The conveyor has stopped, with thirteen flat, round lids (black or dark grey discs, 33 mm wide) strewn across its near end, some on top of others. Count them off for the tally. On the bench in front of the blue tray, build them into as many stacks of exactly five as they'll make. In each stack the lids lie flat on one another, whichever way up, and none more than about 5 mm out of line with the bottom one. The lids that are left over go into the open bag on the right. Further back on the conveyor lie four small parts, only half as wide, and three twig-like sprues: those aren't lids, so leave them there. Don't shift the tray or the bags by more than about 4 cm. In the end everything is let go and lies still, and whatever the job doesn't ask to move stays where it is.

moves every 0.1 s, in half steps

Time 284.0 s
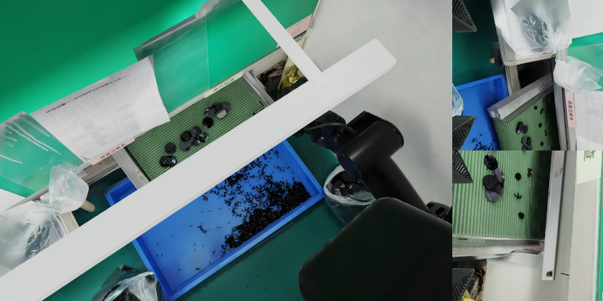C573 R525742362444559558573502569103e612701258 L438708239469558575593504536104e524669138

R498482503503500502500e502500497
R493430509515502510500e507498488
R488358516530504521500e513496474
R490298510541504529500e517492462
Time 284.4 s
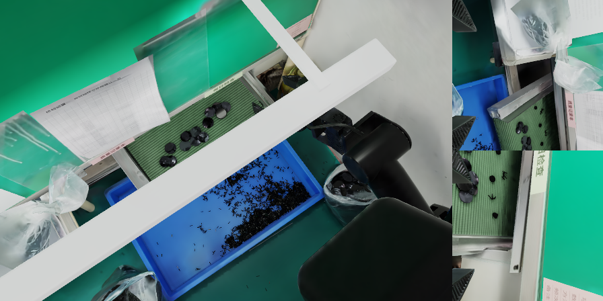C573 R523722364439544566574499568103e614701255 L438708239469558575593504536104e524669138

R504256498550506534500e522490456
R522236479551508535500e523488452
R535242462548508535500e520486455
R544266451542508533500e519486459
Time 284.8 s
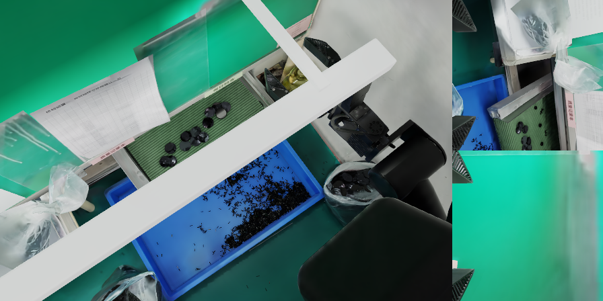C573 R527669360437501578578495563103e617698247 L438708239469558575593504536104e524669138

R544318451533506526500e515488468
R530388465520504516500e510492480
R514458486506502505500e503496492
R502492497
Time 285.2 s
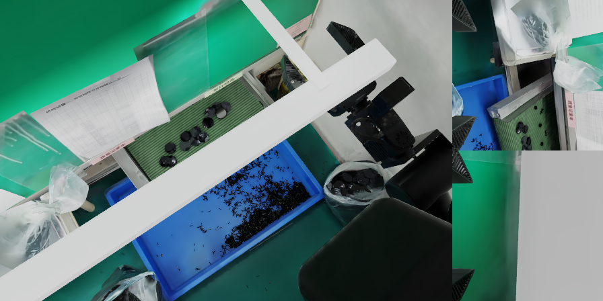C573 R532650354440486579580495560103e619697243 L438708239469558575593504536104e524669138

hold
hold
hold
hold
L505504509500500500460
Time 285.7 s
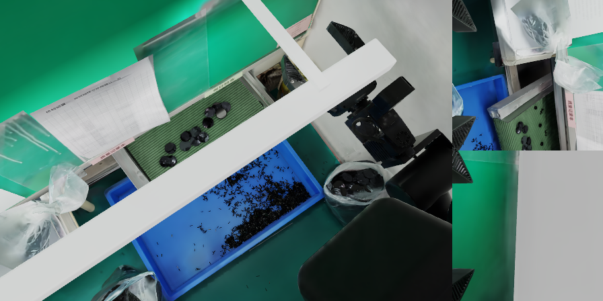C573 R532650354440486579580495560103e619697243 L438708239469558575593504536101e523669138

L510508520500500500460
L523514546501502498460e466494486
L533520564501502498461e450498483
L550530585500506500476
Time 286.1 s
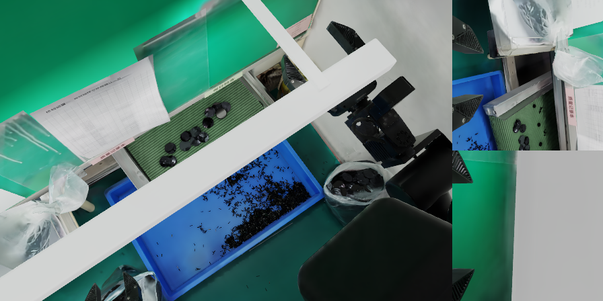C573 R532649354440486579580495560103e619697243 L442712248468558575593504537052e517670137

L556534600501506498486
L563534618502506497495
L564534626504506498500e424570552
L566534630505508497500e428572566
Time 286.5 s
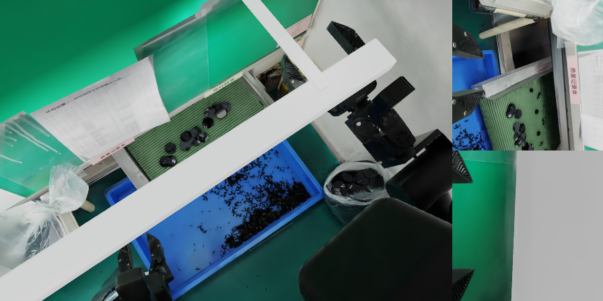C573 R532649354440486579580495560103e619697243 L453721269470559575593503535043e506682146

L565540627504508498500
L561536629504506498500
L564536629504506498500
L554526616
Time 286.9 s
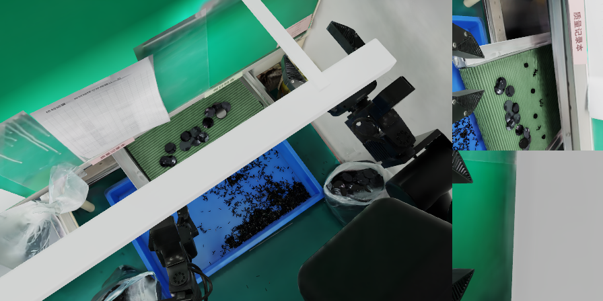C573 R532649354440486579580495560103e619697243 L465730293472558577594502533043e500695163

L549524602
L534516573
L523508551e482514542
L510502526e482506519
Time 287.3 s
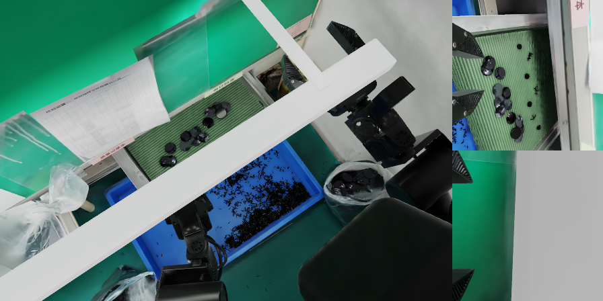C573 R532649354440486579580495560103e619697243 L472733306473557577595501532043e499700174

L501500511
hold
hold
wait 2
L494508508498508499500
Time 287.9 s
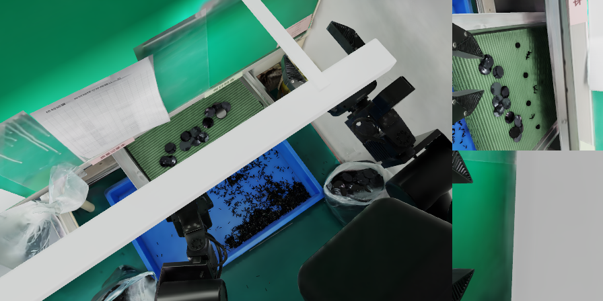C573 R532649354440486579580495560103e619697243 L472734307475557578595500531043e497700175

L489514514498512499500
L470522522499522502500
L467528532497532500500
L449534539495540503500
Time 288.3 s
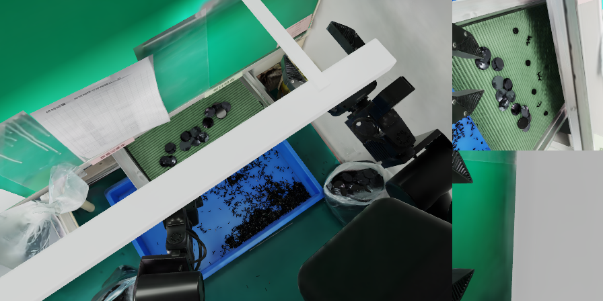C573 R532649354440486579580495560103e619697243 L470739312492559580599499511043e484698178

L449534546496548505500
L445534544496544505500
L448532540496540505500
L460524535498528503500
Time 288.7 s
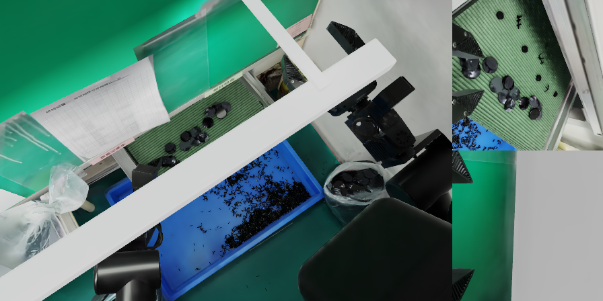C573 R532649354440486579580495560103e619697243 L462747320517561578598499480043e465693187

L466518527498516503500
L485508516499508502500
L492500507
hold
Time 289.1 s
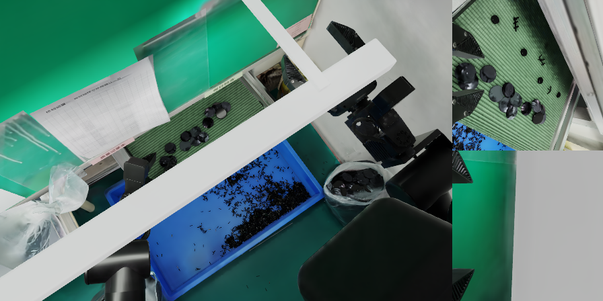C573 R532649354440486579580495560103e619697243 L459748323520562576597500474043e462691192

hold
hold
L503502510
L505506519
L512510537
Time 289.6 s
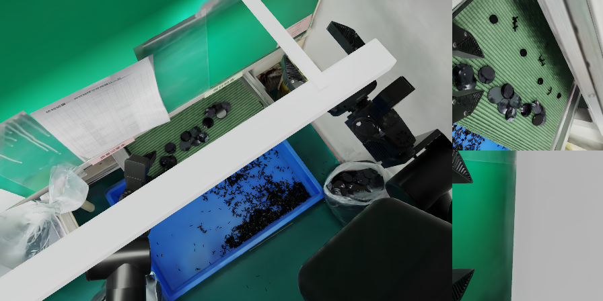C573 R532649354440486579580495560103e619697243 L459750325520562576597501474043e462692194

L516514551
L516514548
L513518538
L509518525
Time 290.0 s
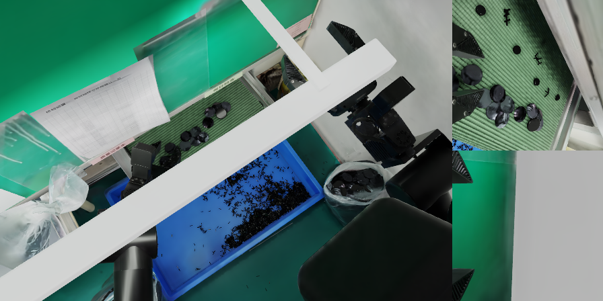C573 R532649354440486579580495560103e619697243 L461754333520562576597501474043e464693202

L506516518
L504510511
L505506507
L503502505500500500482
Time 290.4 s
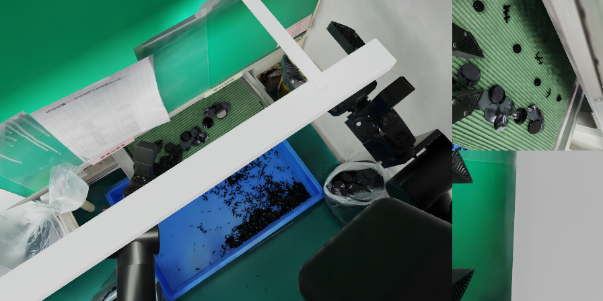C573 R532649354440486579580495560103e619697243 L461756334520562576597501474041e465693204

L505500504500500500482
L503500502501500498487
L504500501500500500494
L504500501500500500494
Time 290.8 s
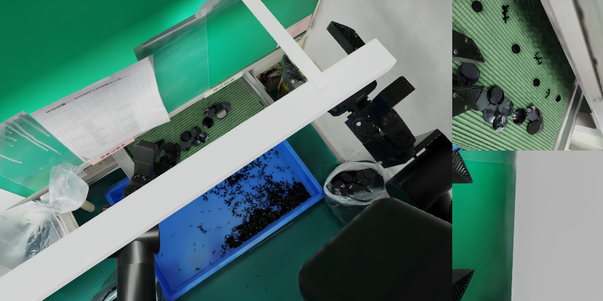C573 R532649354440486579580495560103e619697243 L461755335520562576597501474032e465693204

L503500500500500500494
L503500500500500500504
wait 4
L498494499
L498486496
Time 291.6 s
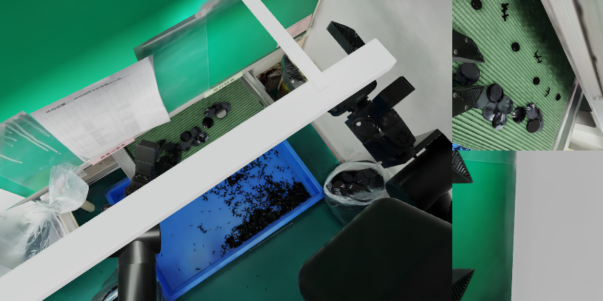C573 R532649354440486579580495560103e619697243 L462755335520562576597501474032e465694204

L498464486
L497448478
L516458447
L537476417502496501500
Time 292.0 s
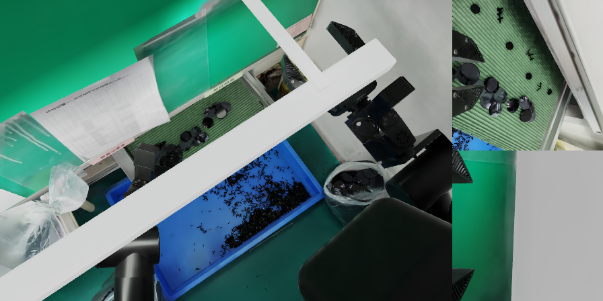C573 R532649354440486579580495560103e619697243 L465746328519561577597501475032e465693195

L556500386498490499500
L566508374497486498500
L571520368497482498500
L571528368497480498500e582486369
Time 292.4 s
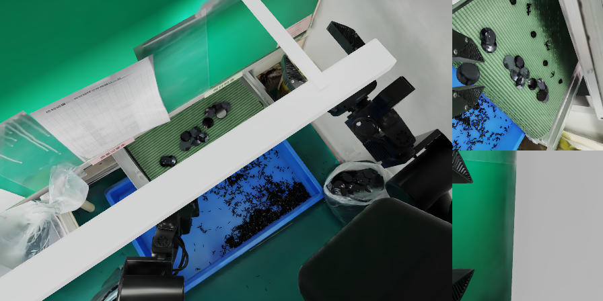C573 R532649354440486579580495560103e619697243 L476746305509561579599502487032e474692172

L571540368497480498500e590474375
L571546370498478496500
L571556370497476495500
L571560370494476495500
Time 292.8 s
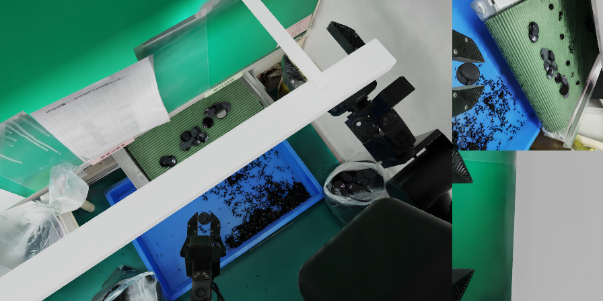C573 R532649354440486579580495560103e619697243 L488753282495560580600503504032e490685150

L573560372494478495500
L573562372497480495500
L570568375495482496500
L568576375494482495500e570460469
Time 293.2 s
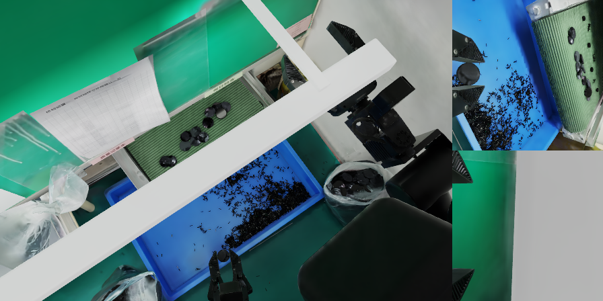C573 R532649354440486579580495560103e619697243 L500764259484560578598502518032e503676139

L559594396495488496500e561488494
L549614411495492496500
L528614445
L513606474
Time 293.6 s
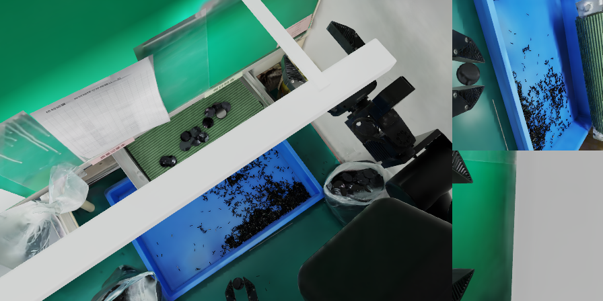C573 R532649354440486579580495560103e619697243 L509785243482562576597500523032e512678142

L500582497
L498564503
L497538508
L498524506
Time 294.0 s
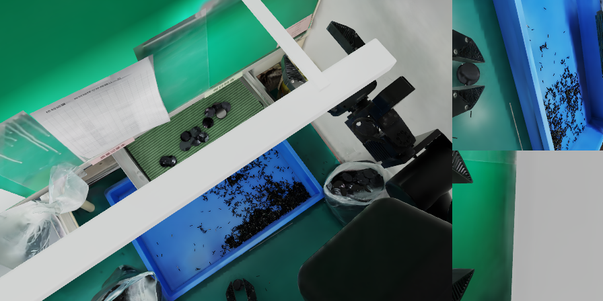C573 R532649354440486579580495560103e619697243 L509796242482562576597500523032e513685150

L498510506
L498504503
hold
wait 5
L500504500
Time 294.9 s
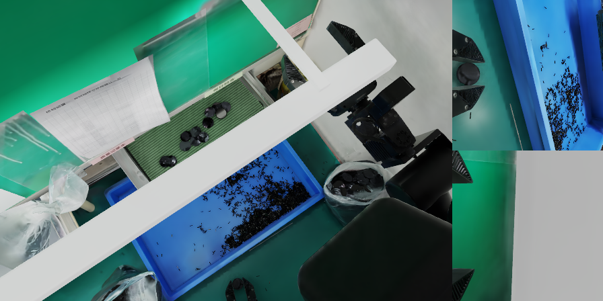C573 R532649354440486579580495560103e619697243 L509797243482562576597500523032e513686151

L501510498
L501510498
L500508500
L500504503500502500514
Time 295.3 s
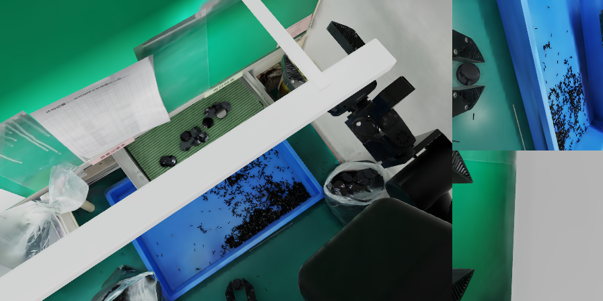C573 R532649354440486579580495560103e619697243 L509799243482562576597500523032e513687152

L500500503500500500510e489502501
L500500500499500502507
hold
hold
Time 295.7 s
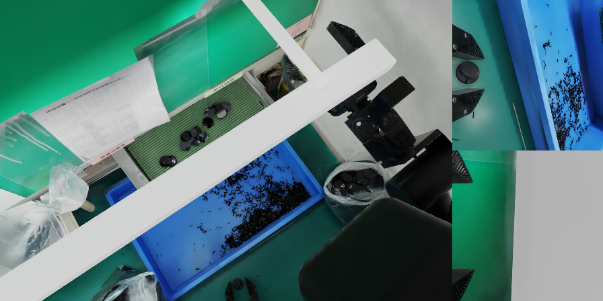C573 R532649354440486579580495560103e619697243 L509799243482562576597500523040e512687152

hold
hold
L498488499
L500476500
L500446500
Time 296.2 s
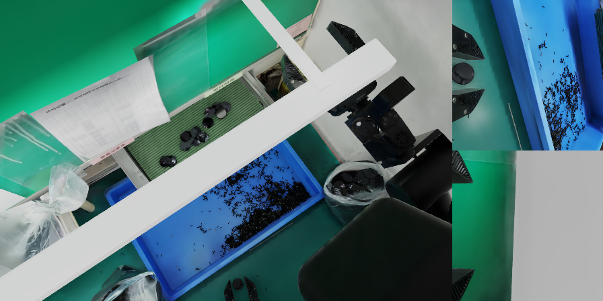C573 R532649354440486579580495560103e619697243 L509795244482562576597501523040e511685149

L497424498
L491398508
L486388517
L469388549502494497500
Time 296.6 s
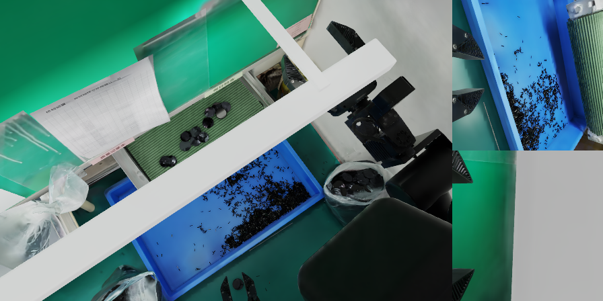C573 R532649354440486579580495560103e619697243 L506776248481563576597501524040e508676140

L454396571502488497500
L437414596504484498500
L430432608504482498500e527540537
L422438619507480498500e531560557
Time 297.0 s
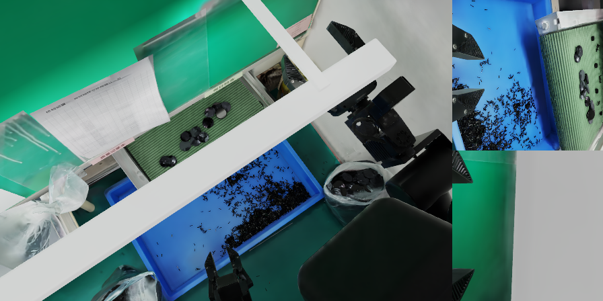C573 R532649354440486579580495560103e619697243 L494761265475563573594498534040e509679143

L421436623508480496500
L418438624506482499500
L417438628506482499500
L415446631508484499500
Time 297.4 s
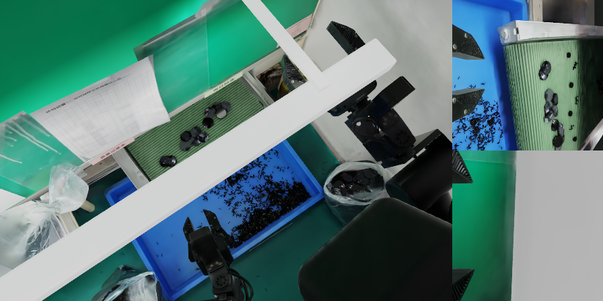C573 R532649354440486579580495560103e619697243 L480752288468563570589496545040e511692160

L413454633508486499500e460566626
L424472616504492501500e440550613
L430480605
L451490576
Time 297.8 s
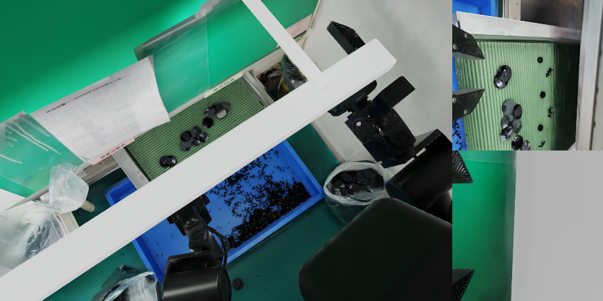C573 R532649354440486579580495560103e619697243 L466749308465562570587495549040e503702180

L466494552
L485500526e466502521
L494500511e473500505
hold
